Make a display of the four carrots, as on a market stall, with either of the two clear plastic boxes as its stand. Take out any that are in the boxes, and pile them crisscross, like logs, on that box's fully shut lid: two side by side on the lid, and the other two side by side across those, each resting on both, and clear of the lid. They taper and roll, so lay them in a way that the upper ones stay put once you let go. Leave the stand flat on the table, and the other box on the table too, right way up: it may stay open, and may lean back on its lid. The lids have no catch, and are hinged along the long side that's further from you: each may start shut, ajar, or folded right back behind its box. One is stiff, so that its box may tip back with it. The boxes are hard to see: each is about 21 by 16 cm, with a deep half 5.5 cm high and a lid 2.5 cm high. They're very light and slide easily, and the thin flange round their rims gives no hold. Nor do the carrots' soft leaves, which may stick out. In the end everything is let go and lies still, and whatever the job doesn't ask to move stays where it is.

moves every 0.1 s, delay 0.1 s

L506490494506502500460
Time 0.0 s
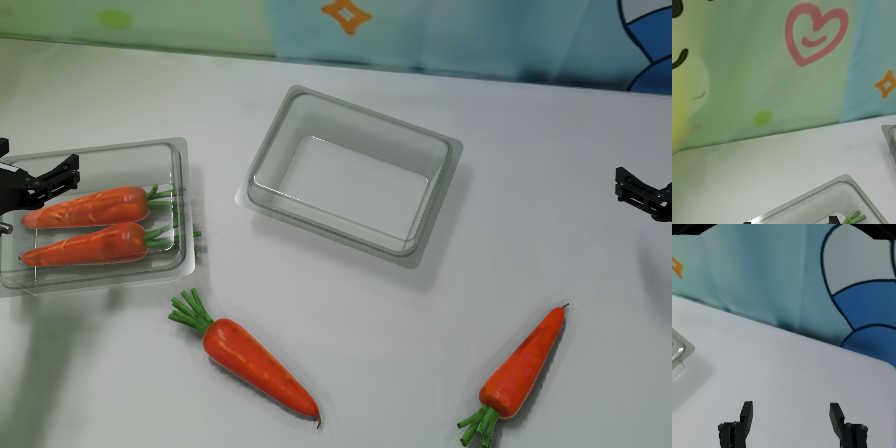C568 R579676340477559577597504526070e573667218 L423673343524557578596499471070e423664215

L512481488512504500460
L517487477512503499460
L519496470510501498462
L519499468509501498474
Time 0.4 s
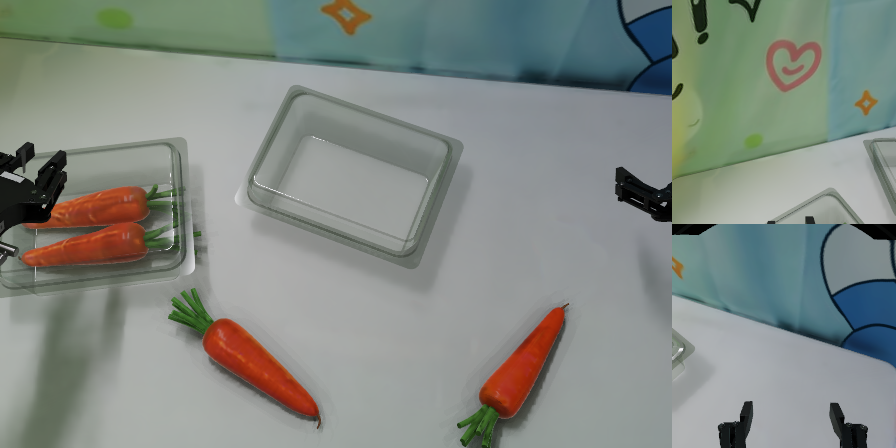C568 R579676340477559577597504526070e573667218 L430666336528542586594504467010e430663204

L516506467507499498491
L513512465505497498500
L513515464504497498500e516474450
L509521467502495498500e508471454
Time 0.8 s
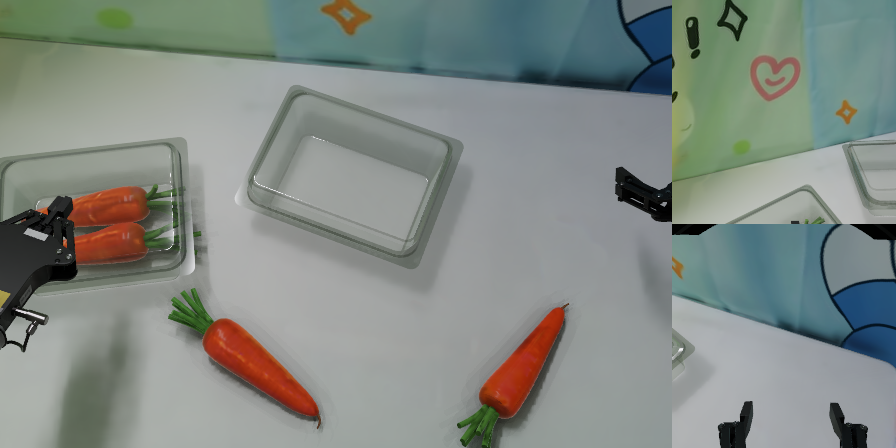C568 R579676340477559577597504526070e573667218 L436667324526531591595506470000e441658187

L507528468500494499500
L506529469500494498500
L502534473498493497500e504477474
L498538478497492497500e494481481
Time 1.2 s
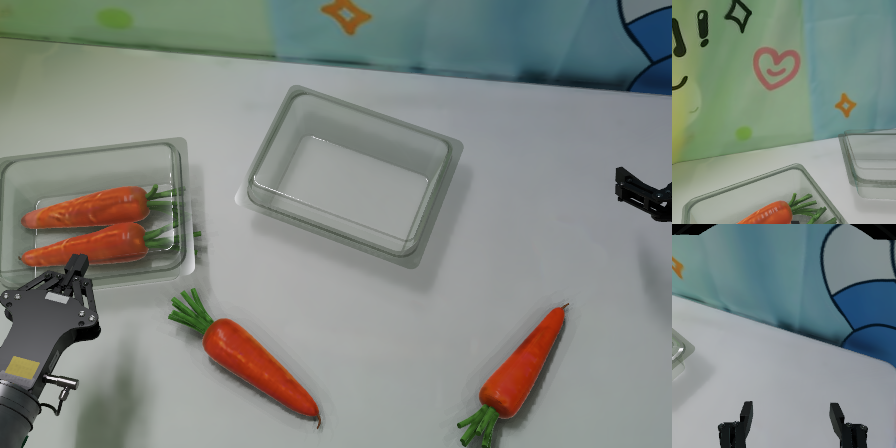C568 R579676340477559577597504526070e573667218 L437677313517528594598504481000e446649174

L500538479497493498500
L500524487498496498500
L499522494498497498500e486497498
L497523498498496499500e478499501
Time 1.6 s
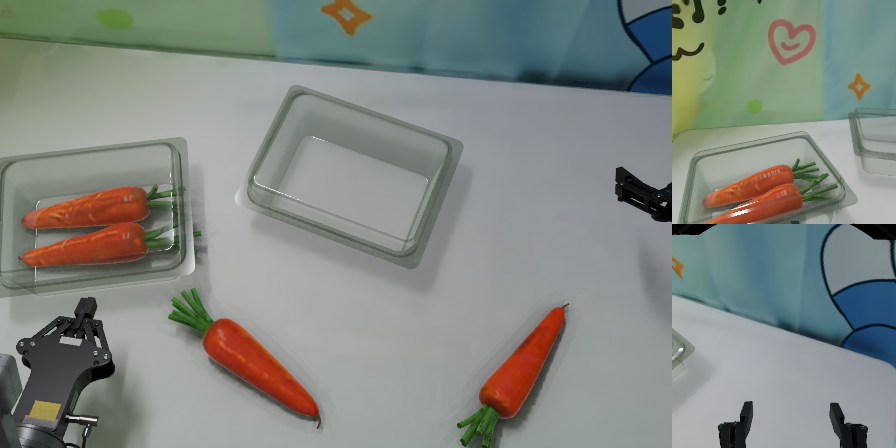C568 R579676340477559577597504526070e573667218 L436688309511529595599501489000e445645170

L499526496497497499500
L499520498498497499500
L498515500e485502503
L500506502e479500503
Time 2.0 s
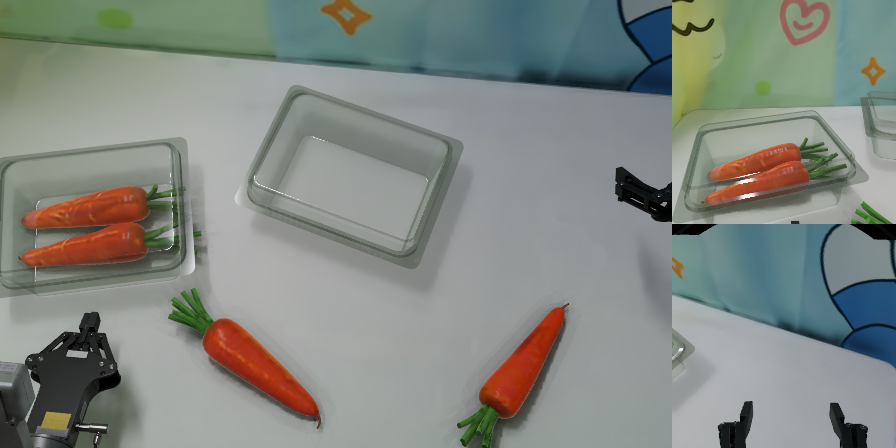C568 R579676340477559577597504526070e573667218 L434697307506532594600500493000e440645170

L501506502
L501506503
L500507504
L500505505e487503506
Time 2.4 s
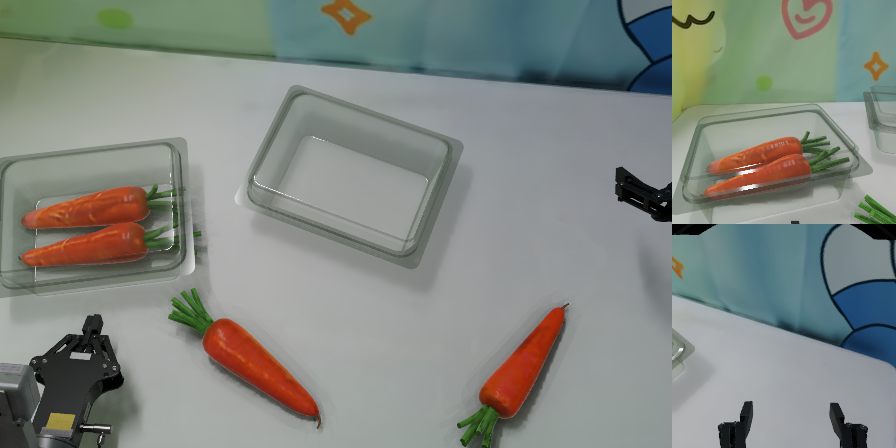C568 R579676340477559577597504526070e573667218 L435699308507533594600500493000e436645171

L499506504e485502506
L500506504
L500503503
L500500503
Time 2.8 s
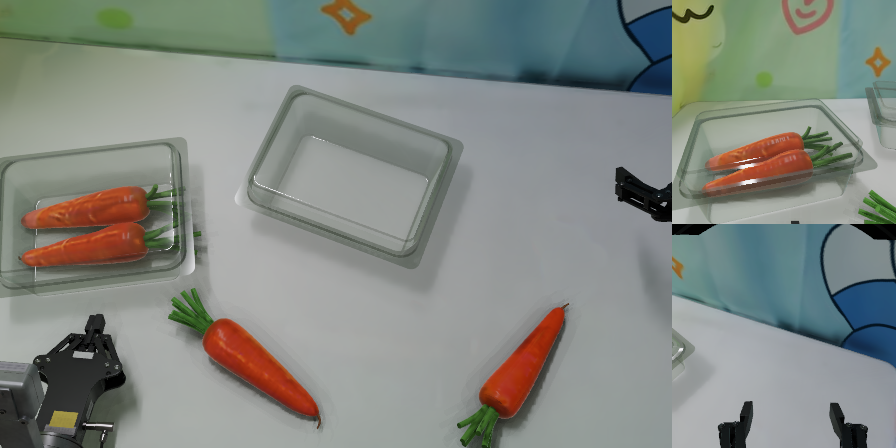C568 R579676340477559577597504526070e573667218 L434702309507533594600500492000e433646173

L500499502
L500499502
L500499502
L500499502
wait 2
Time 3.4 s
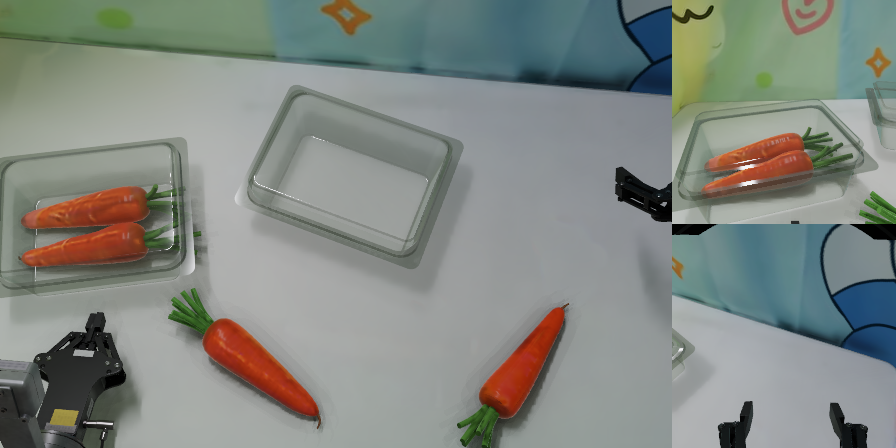C568 R579676340477559577597504526070e573667218 L434702309507533594600500492000e433647174

hold
L501499509500497500500
L502499518500495500500
L504497522500496499500
L502497520500497499500
L501495514e493507510
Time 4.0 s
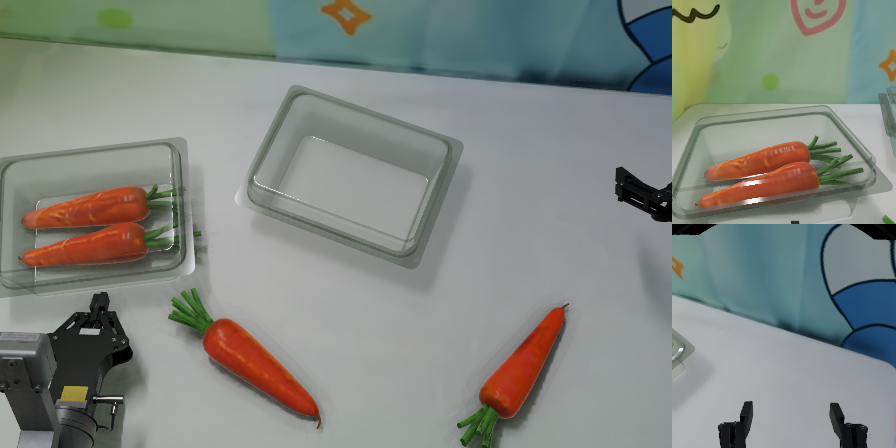C568 R579676340477559577597504526070e573667218 L435701316502533594600500498000e434651177

L500494509e489503507
L501491505
L501487503
L500487501
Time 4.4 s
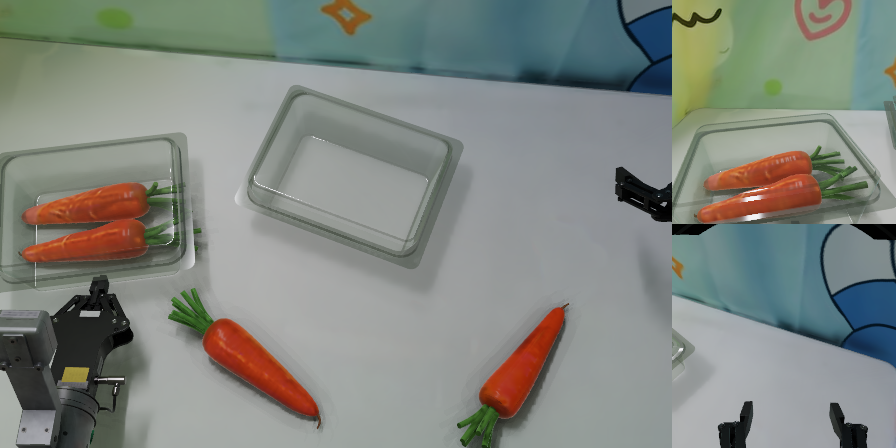C568 R579676340477559577597504526070e573667218 L435699319501533594600499499000e432652180

L499488499
L499490498
L499490498
L498490501e493498499
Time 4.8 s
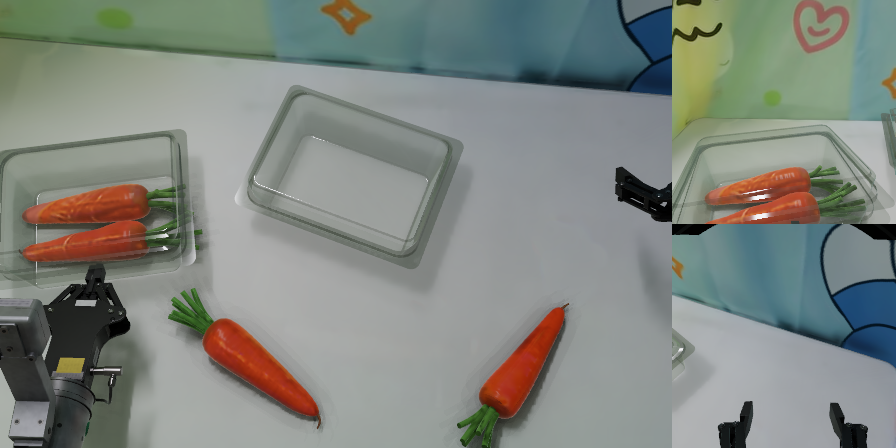C568 R579676340477559577597504526070e573667218 L435693320502532595600499499000e432652180

L498490503e493499501
L499485513503500501500
L498479523506500500500
L497471525509500500500
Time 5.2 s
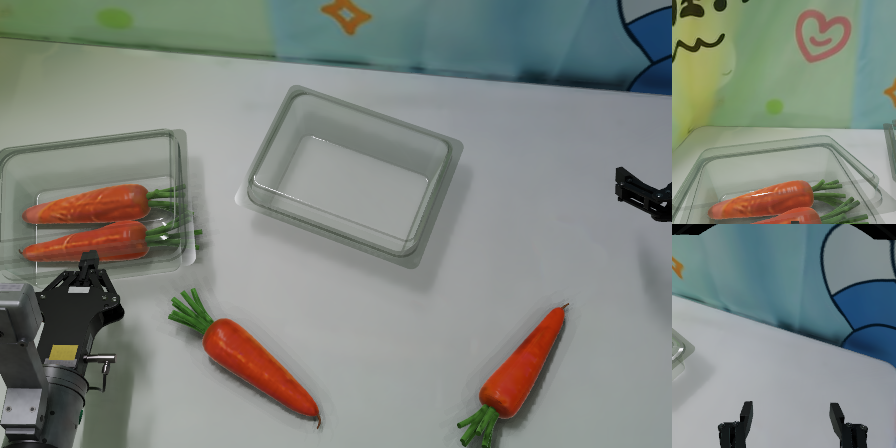C568 R579676340477559577597504526070e573667218 L434687325501529596600500499000e430653182

L497466522509500500500
L497467523509501500500
L497467526510501500500
L495471530510500500500
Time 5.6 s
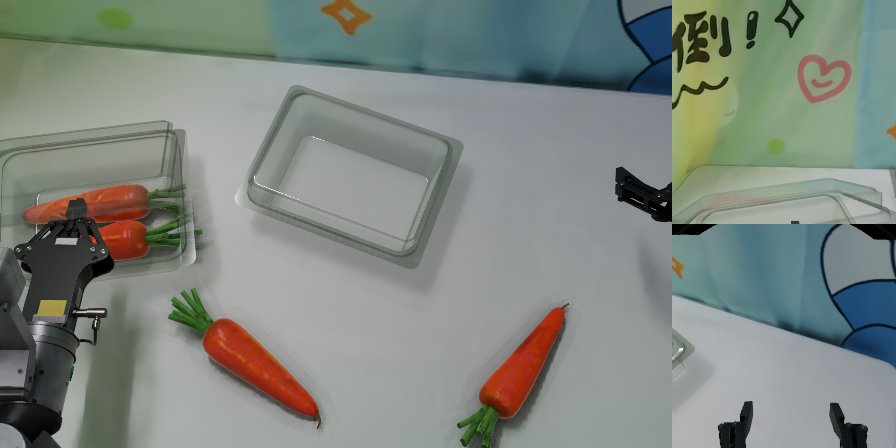C568 R579676340477559577597504526070e573667218 L433674334502516599600500498000e430657189

L495475533510500500500
L495481535507500500500
L496487534503501500500
L499491524
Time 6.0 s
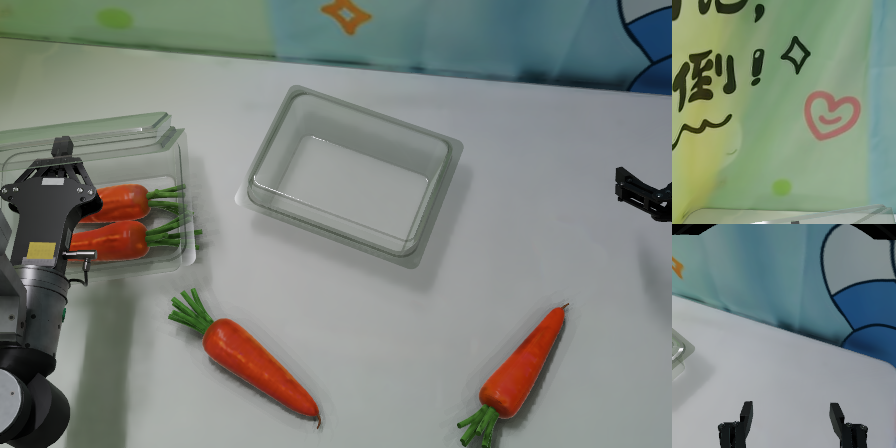C568 R579676340477559577597504526070e573667218 L431667346502507600600500499000e429662199

L498494520
L499498519
L499498518
L500499513
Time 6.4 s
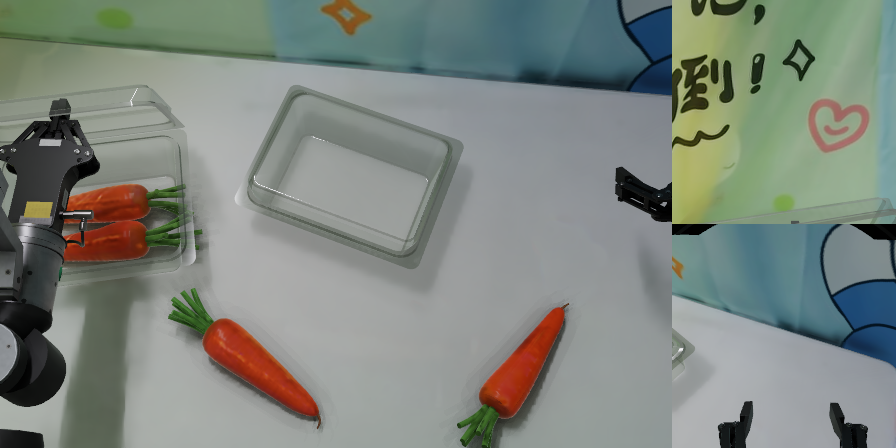C568 R579676340477559577597504526070e573667218 L430665354502506600600500498000e428664207

L499499511
L500500510
L500500509
L500501505
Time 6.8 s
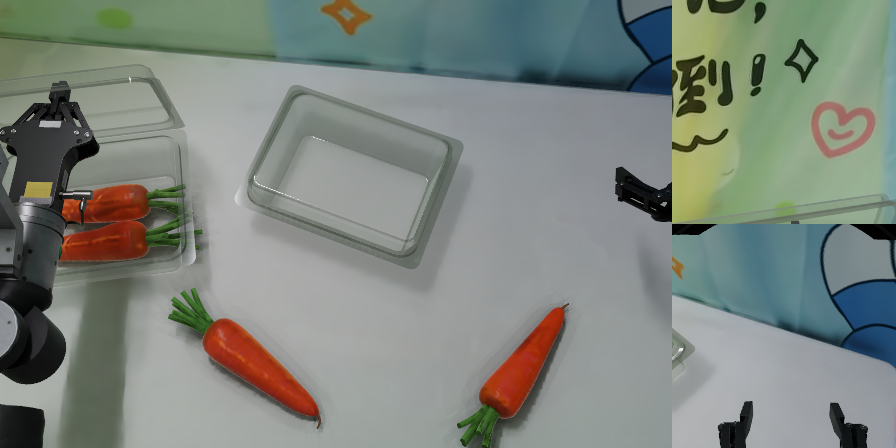C568 R579676340477559577597504526070e573667218 L430665359502506600600500498000e428665212

L500501505
L500501506
L500500507
L500500506
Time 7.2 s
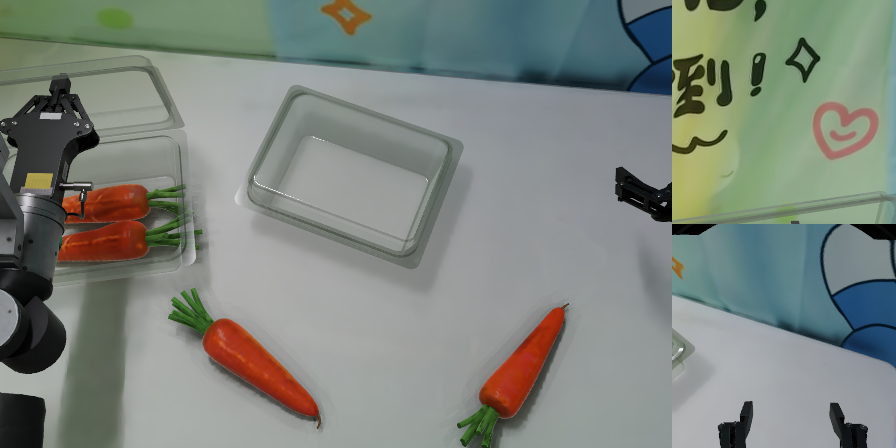C568 R579676340477559577597504526070e573667218 L429665361502506600600500498000e428666214

L501500504
hold
hold
hold
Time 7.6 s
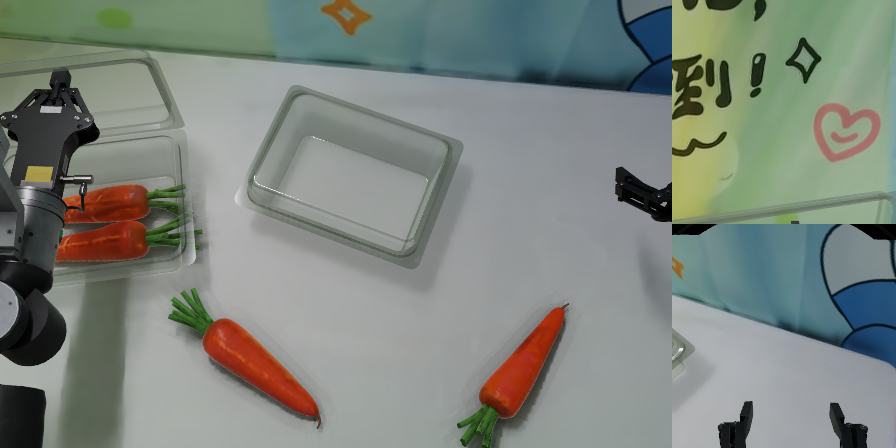C568 R579676340477559577597504526070e573667218 L429665362502506600600500498000e428665214

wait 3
L501502489
L502504478
L503508470498501500540
L502509468497502500540
L502510469492507501532
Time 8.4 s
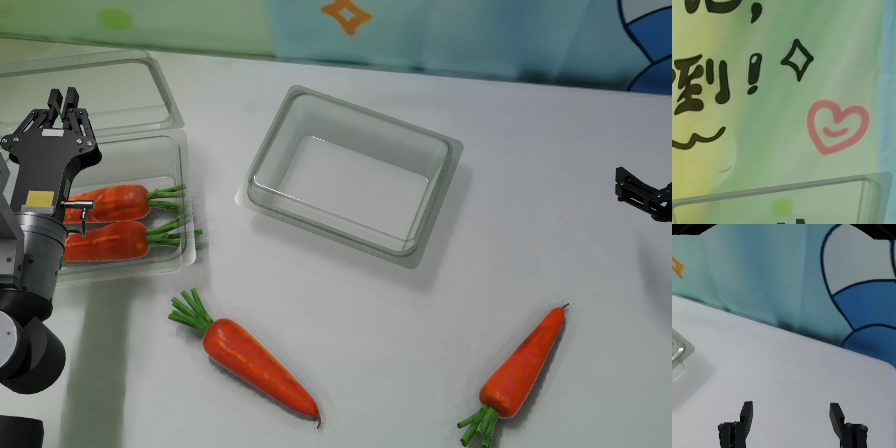C568 R579676340477559577597504526070e573667218 L431666353504507600600499496029e426663207

L502513469487511503512
L499511475486512505500
L499511480486513505500
L497510486487513505500
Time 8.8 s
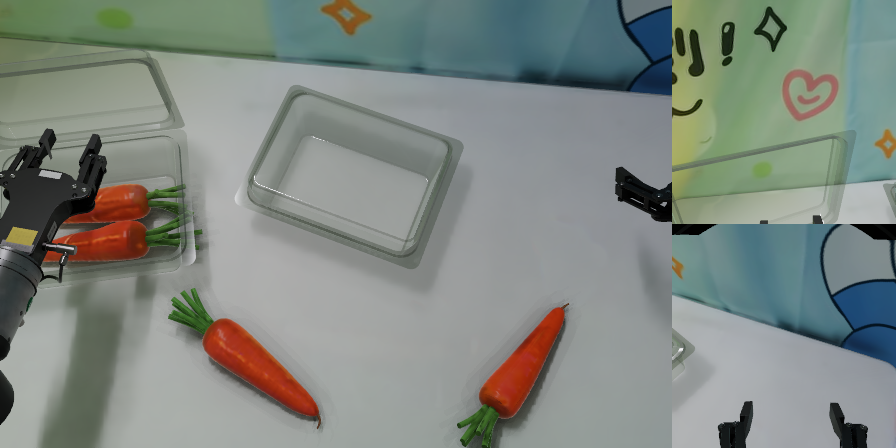C568 R579676340477559577597504526070e573667218 L433671344522527594597500477041e416658201

L496511489488513506500
L496511491488513507500
L495511494488513508500
L494508498489513508500
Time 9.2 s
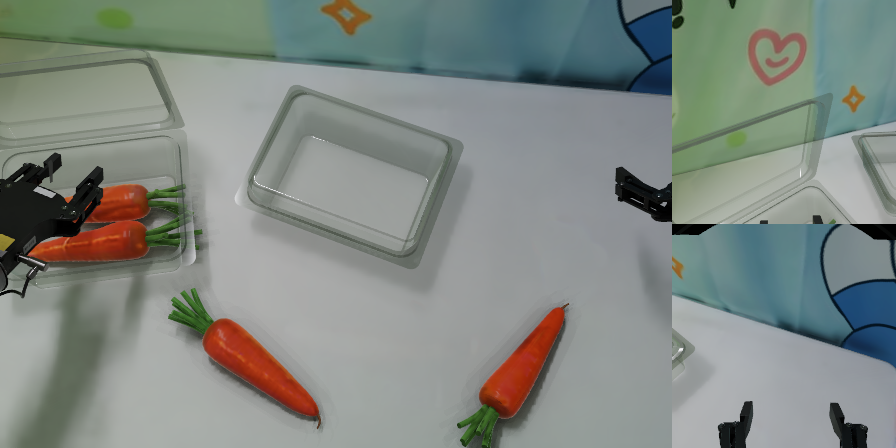C568 R579676340477559577597504526070e573667218 L433676339535544583592502460041e405652204

L493507499490513508500
L494508500490514509500
L494508501491514510500
L493507502492514510500
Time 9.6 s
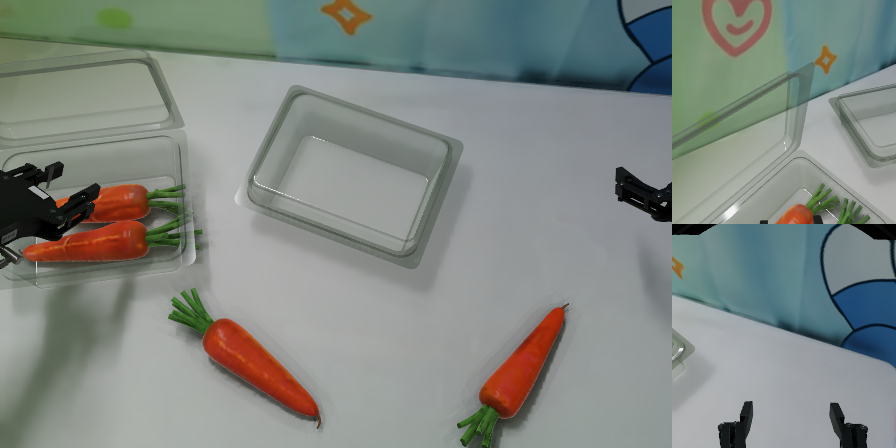C568 R579676340477559577597504526070e573667218 L431680338545562564580505440041e391642215

L492508502492515510500
L491508503492515511500
L491506504493514511500
L492505505495515511500
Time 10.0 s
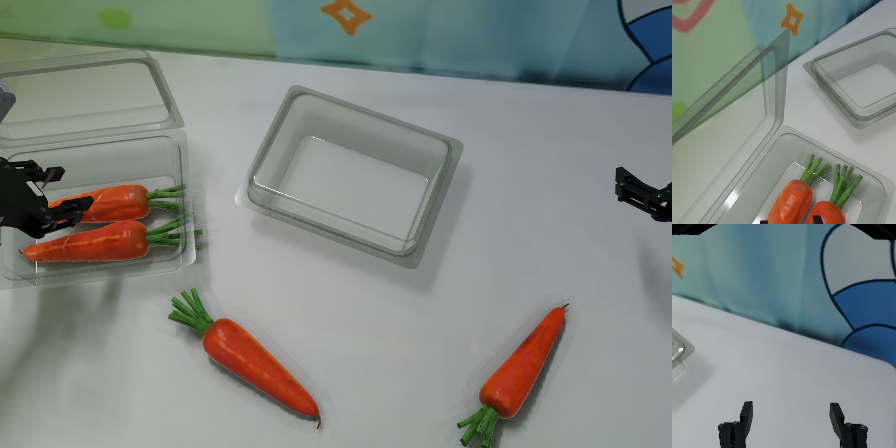C568 R579676340477559577597504526070e573667218 L429684338547576545564506423041e384633227

L491504505496515511500
L491503506496515511500
L491503506497515511500
L492502506498515510500
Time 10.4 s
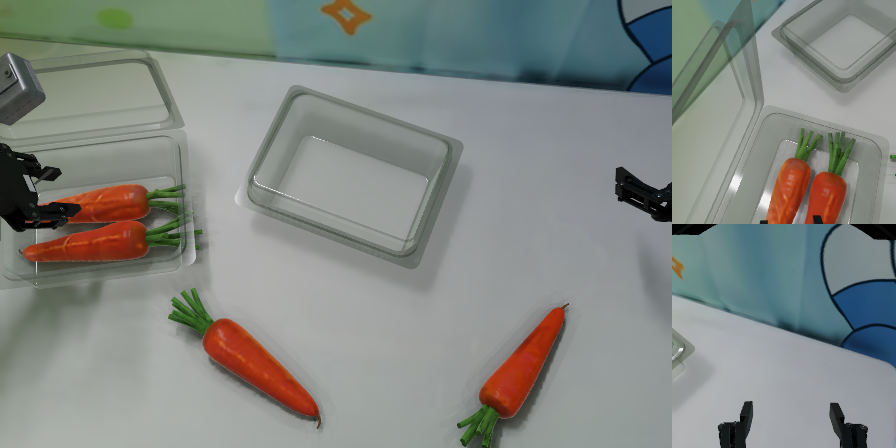C568 R579676340477559577597504526070e573667218 L425687339542586529543509410041e383628238

L493503505498516510500
L493502505499516510500
L493501505500516510500e500486520
L491502504500513508500e498483514
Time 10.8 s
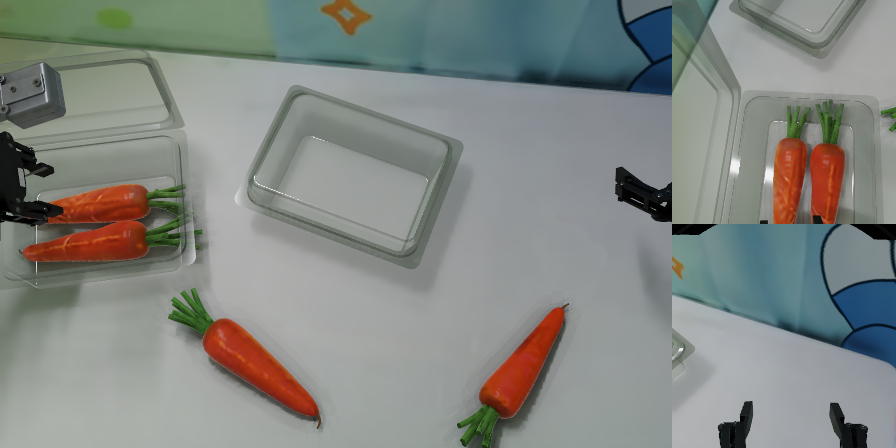C568 R579676340477559577597504526070e573667218 L422689340535592518519511403041e384626246

L485502502500509506500
L490501502501504503500
L497500501
hold
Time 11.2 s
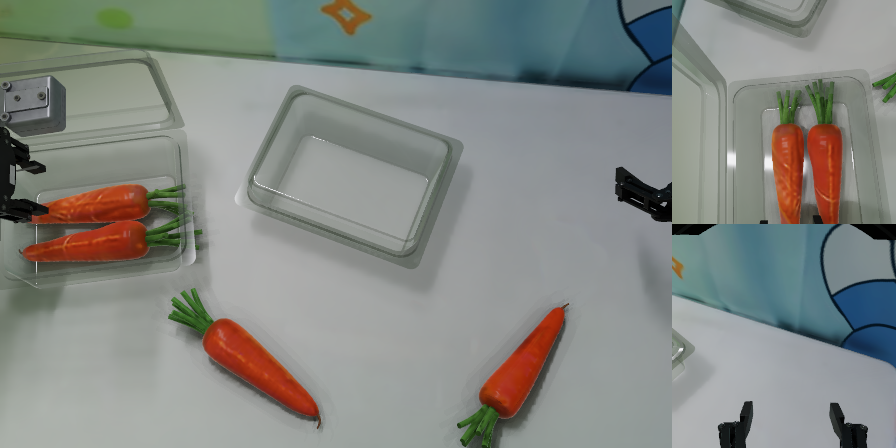C568 R579676340477559577597504526070e573667218 L418689340531594515511512401041e383622249

hold
hold
L500511501499501500500
L500522502
L504526503
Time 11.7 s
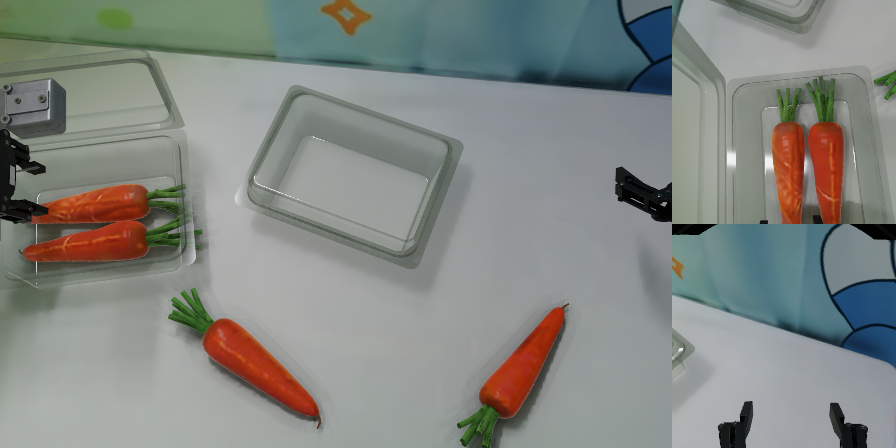C568 R579676340477559577597504526070e573667218 L418692341531594515511513401041e384623250

L508526502499501499500e505503508
L508525500e504500508
L506518502
L506514504
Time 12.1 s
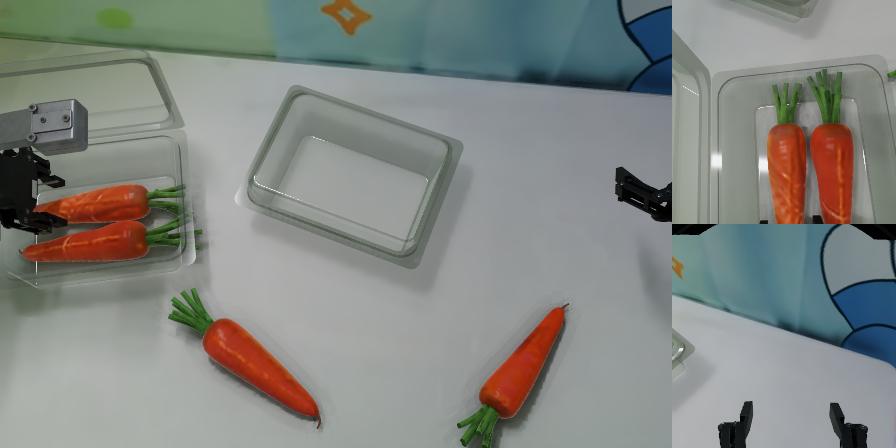C568 R579676340477559577597504526070e573667218 L420702342532594514510511401041e386625253

L507514503
L506514502
L506515501
L503511499499500500494e501498503
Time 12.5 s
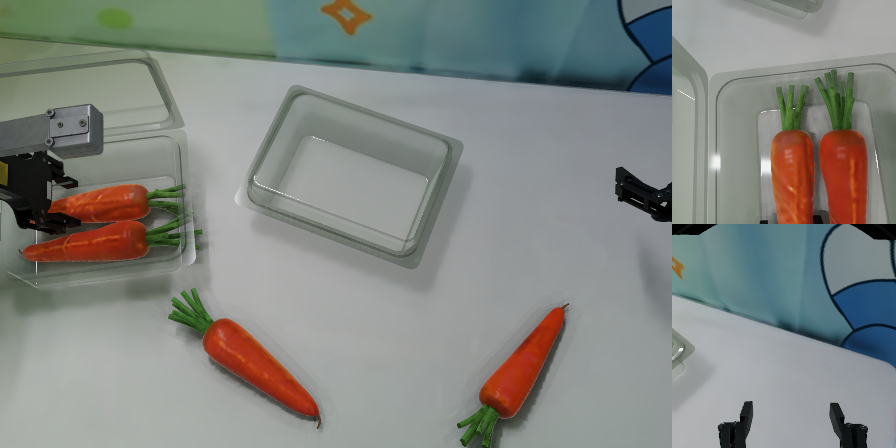C568 R579676340477559577597504526070e573667218 L422706344532594515510512401041e388626254

L502507497499500500494e499496502
L499500500500500500488
L499499501500500500488
L500499501500500500488
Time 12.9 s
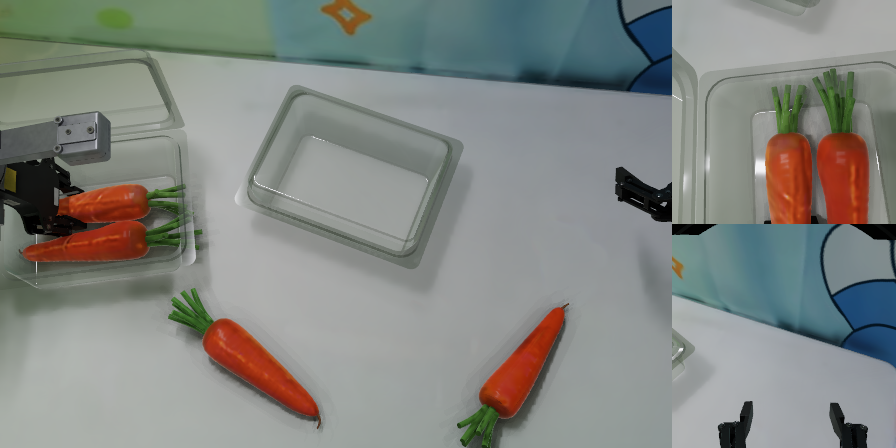C568 R579676340477559577597504526070e573667218 L423708343532594514510511401027e388626255

L500499500500500500488
L500500500500500500488
L500500500500500500488
L500500500500500500494
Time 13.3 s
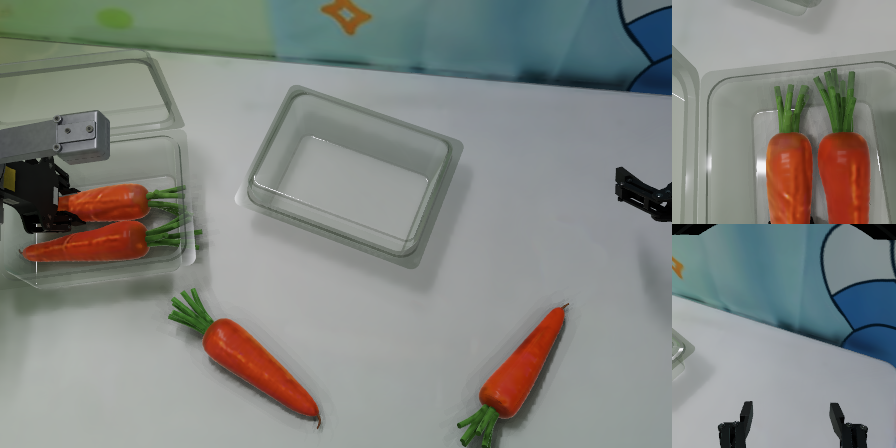C568 R579676340477559577597504526070e573667218 L423708343532594514510511401025e388626255

L500500500500500500494
L500492500500500500494
L500483500500500500504
L500475502
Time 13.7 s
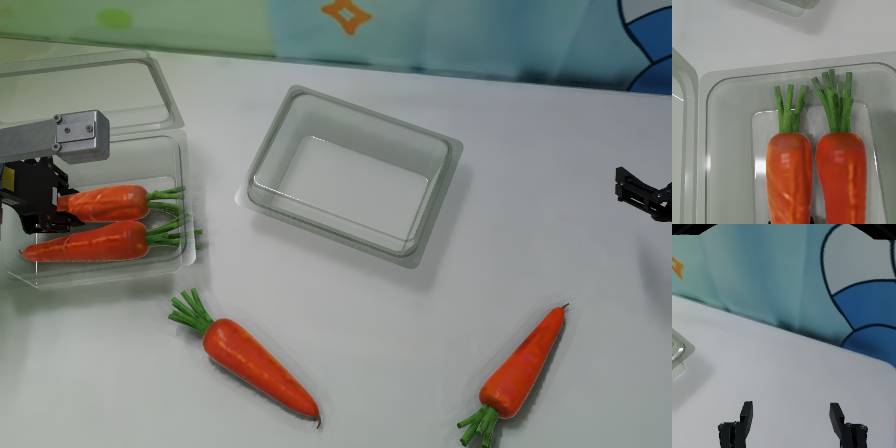C568 R579676340477559577597504526070e573667218 L423707342532594513510511401025e387625255

L500472502
L500476502
L500481502
L501490501e496489501
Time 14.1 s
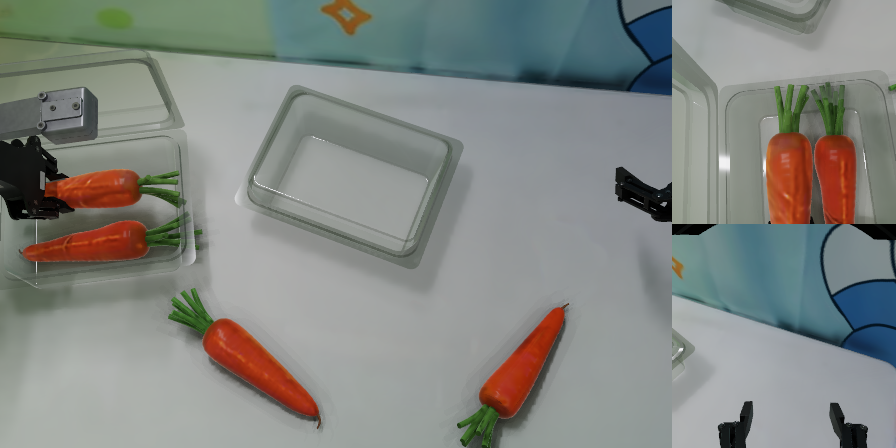C568 R579676340477559577597504526070e573667218 L422697343532594513510511401025e385622254

L501496501e497491501
hold
hold
hold
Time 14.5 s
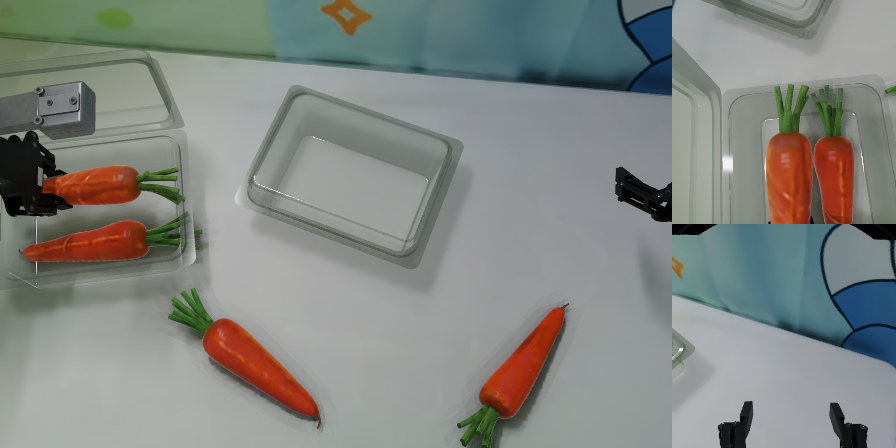C568 R579676340477559577597504526070e573667218 L423696343532594514510511401025e385620254

hold
hold
L503497498500496495500
L506494497500493489500
L511493491500490487500
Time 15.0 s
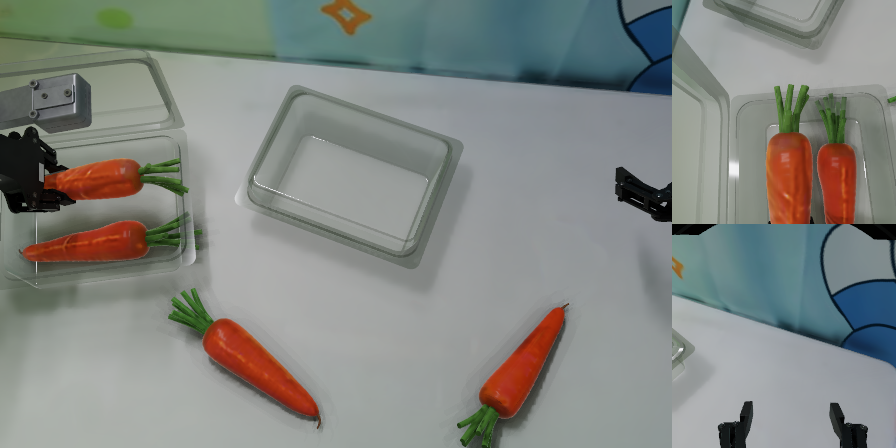C568 R579676340477559577597504526070e573667218 L424694343537592516514511402025e384619253

L518492487499489486500
L525489483500489486500
L528488483501488486500
L534487480500488487500
